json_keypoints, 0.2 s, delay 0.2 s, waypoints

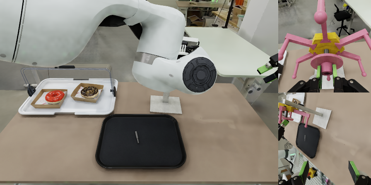R 461 -465 256, 10 68 -72, 27 -72 -64, 88. L 501 -134 243, 86 -8 -51, -10 -100 0, 26. Camera -56 14 581, 79 -2 -62, -1 -100 2
{"right": {"points": [448.9, -546.8, 342.6, 446.4, -426.3, 290.0, 475.5, -503.7, 221.2]}, "left": {"points": [398.5, -124.0, 303.8, 499.2, -157.0, 243.1, 503.6, -111.1, 242.9]}}

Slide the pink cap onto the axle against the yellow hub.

{"right": {"points": [448.8, -546.8, 342.4, 446.4, -426.3, 289.8, 475.6, -503.8, 221.0]}, "left": {"points": [418.8, -126.8, 303.6, 520.8, -146.9, 242.8, 522.7, -127.0, 242.7]}}
